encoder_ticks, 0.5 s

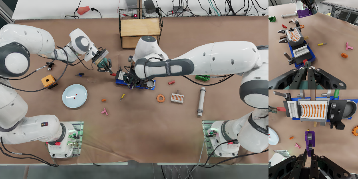R joints 43 24 16 -107 23 131 52, 268 70 182, -32 25 -91, -19 -96 -20, 12. L joints 11 29 -32 -122 -35 125 137, 415 219 95, -44 -55 -71, -78 63 -1, 0. Camera -57 34 1055, 33 2 -94, -1 -100 -2
2536,2319,2235,832,2314,3543,2644,12,2171,2375,1689,662,1648,3475,3602,0

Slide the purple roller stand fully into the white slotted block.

2636,2491,2187,1048,2222,3474,2790,0,2172,2375,1688,661,1647,3474,3602,0
